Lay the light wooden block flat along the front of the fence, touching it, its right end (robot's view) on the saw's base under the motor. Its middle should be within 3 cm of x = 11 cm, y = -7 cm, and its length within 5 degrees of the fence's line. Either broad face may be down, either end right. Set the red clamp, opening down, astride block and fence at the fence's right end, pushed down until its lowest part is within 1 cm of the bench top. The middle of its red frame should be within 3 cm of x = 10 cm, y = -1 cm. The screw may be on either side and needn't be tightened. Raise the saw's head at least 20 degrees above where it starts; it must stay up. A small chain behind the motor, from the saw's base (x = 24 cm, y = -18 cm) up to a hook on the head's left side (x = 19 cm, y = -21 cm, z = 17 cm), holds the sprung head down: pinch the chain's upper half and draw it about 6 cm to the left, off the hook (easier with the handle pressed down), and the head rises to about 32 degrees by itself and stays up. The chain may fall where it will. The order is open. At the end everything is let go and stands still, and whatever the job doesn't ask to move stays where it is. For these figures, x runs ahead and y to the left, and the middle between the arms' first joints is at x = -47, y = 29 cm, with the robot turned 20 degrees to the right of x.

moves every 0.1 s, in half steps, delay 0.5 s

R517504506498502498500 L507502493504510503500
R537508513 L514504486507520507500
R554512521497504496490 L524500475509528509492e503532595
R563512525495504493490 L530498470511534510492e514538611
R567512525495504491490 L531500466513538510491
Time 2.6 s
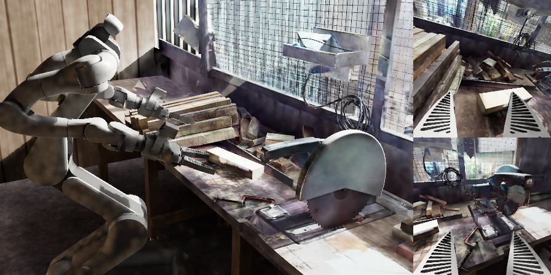C521 R509665634593535512512502401119e348618629 L488673763590541515527474407119e333615728

R567512525497504492495 L531500466511536510495
R567512525497506494491 L531500468511536510493
R568512523495506493494 L532498470513536508495
R570510523495504493491 L532500470513536508492
R570510523497504494494 L530502472513536510495
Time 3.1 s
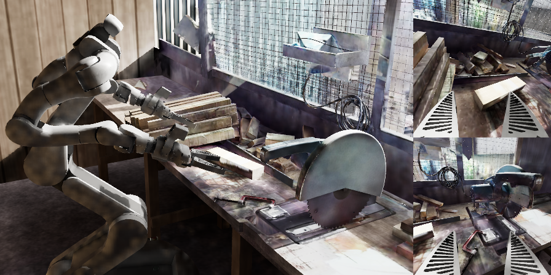C521 R521668639595532508508499400106e356630630 L492675759587549497506484402108e336621745

R568510523497506494491 L527502475513536510493e583506620
R567512525497506494495 L529502476515536510495e589488621
R567512525495506493491 L527504477515534510492
R569508525495506491494 L527502479515534510495
R569506525497504492491 L527502477515534510493
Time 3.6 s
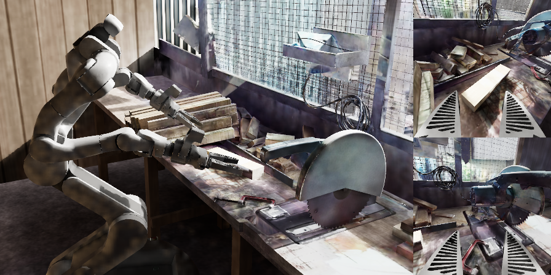C521 R537672645596527503504495400090e370645634 L498676752578558477477493403094e350630769

R569506525497504492495 L527502477515536510500e605434591
R569506525497506492491 L529500480515536510493e606416583
R567506527497506492494 L531502482517534508500
R567506527497504494491 L531498482517534506494
R569506527495504493495 L531494482517534506500
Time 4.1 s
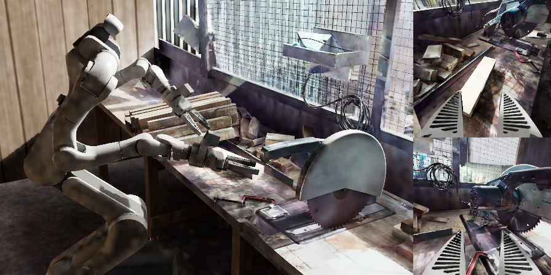C521 R552677651597522497499491400075e385654640 L504678745563568462449499414081e372626794

R569506527495506491492e574516508 L535492482517534506494e611400529
R567506529497506492494e574514506 L538488485518534504500e611408517
R567506525497504494491 L547478492518532500495
R568506523497502494495 L558468492519532496500
R568506521497502494494 L561464484519534496495e610504490
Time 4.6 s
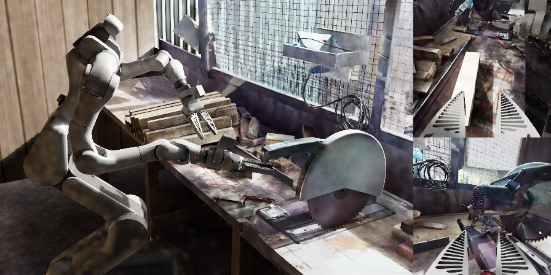C521 R568681657598517492494487401060e401658645 L508681738541578454425501434069e399609809

R566506517499504494500 L560464474519534496500e616506481
R565504511499504494494 L555462463515532496500
R566506505499504496500e574496502 L547472464514532498500
R565506499e573494496 L541480463516532498500
R563504494 L539480461516534498500e598458461
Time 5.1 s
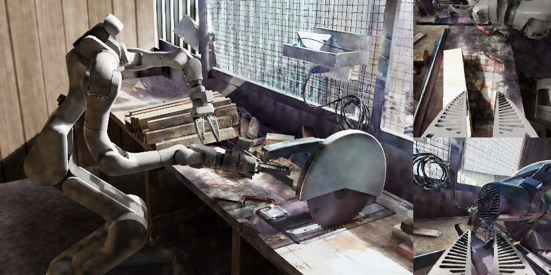C521 R584685663599512488490484402047e418660648 L511685733519588457408500460060e425597811

R539498495 L530480472510520497500e562456476
R534500490 L537474481509516495495
R536506491 L521490479510520499495
R538506489 L520494474510522499500
R523498493 L517492482506512499500e533462478
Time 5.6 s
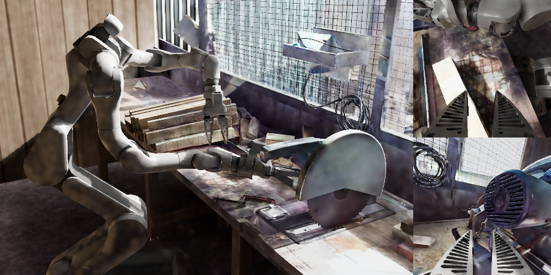C521 R599688664599509486488484402040e434659650 L517685725504594466401500488058e449596804

R519498494 L512494485504510499500e529456482
R519504494 L521486491506510497500
R519504492 L518490488506510499500
R517500494 L510494489504510499500
R515500494 L507498491504508499500e516466484
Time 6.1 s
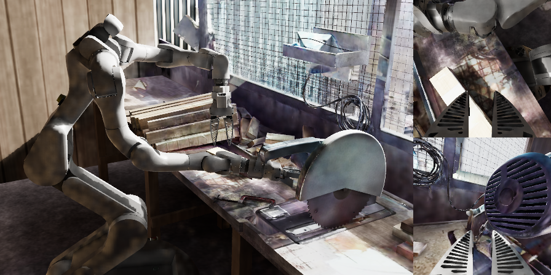C521 R606689662599509486487484402040e443657650 L521684720499596474400500502052e461589797

R515500494 L505498493504508501500e518460482
R513502494 L517486490502506498500
R513502496 L515490490502506498500
R508500497e513498490 L503500492e512470485
R504498497e510500489 Le505472491
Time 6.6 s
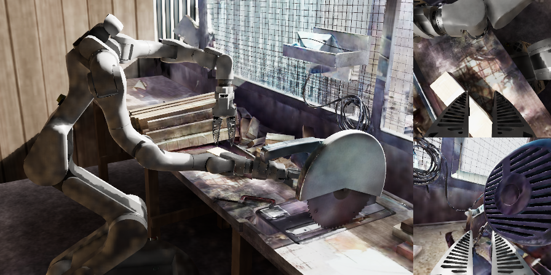C521 R610690662599509486487484402040e447656650 L522684718497598478401499510052e467583793

R503496496 L512488500
R503498496 L506492499
L502498498
hold
hold
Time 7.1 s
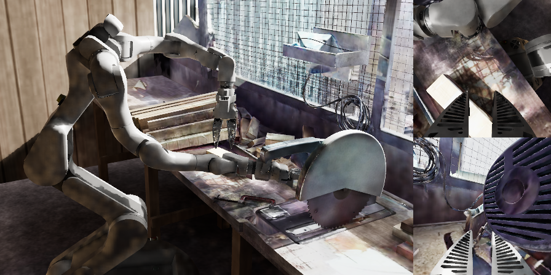C521 R612691661599509486487484402040e449655650 L524683717496598480401499514052e470577789

hold
hold
hold
hold
R512502498500500498495
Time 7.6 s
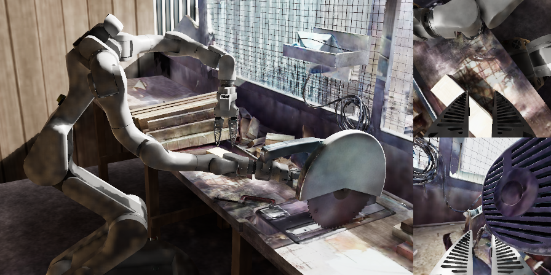C521 R612691661599509486487484402040e451655650 L525683717497598480401499514052e470576789

R527502494498500498495
R542500489
R550498488
R546496490
R539492495
R530492500502500498493
R524494501502500498493
R514492504502500498489
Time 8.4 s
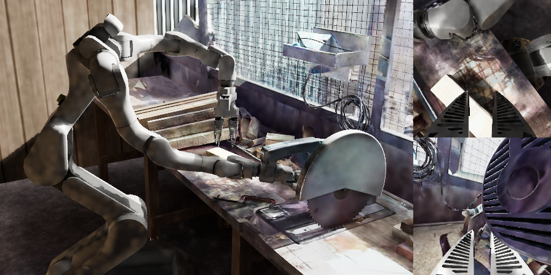C521 R618693659599508485487483402035e458650651 L525683717497598480401500514052e470576789

R508490501500500498492
R502494502
R502498502
hold
R499498504e492508497
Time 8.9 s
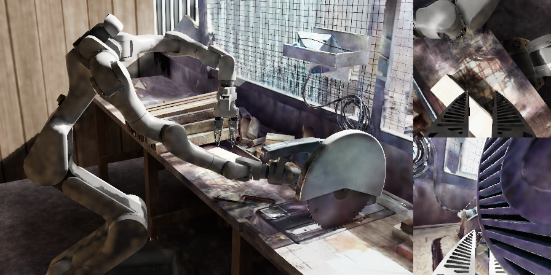C521 R625693658599508485487483402024e470642654 L525683717497598480401500514052e470576789

R500498502502500500493e490510497
R503498494498500500493
R500500502500500500495
R499498504500500500495
R500500502500500500495
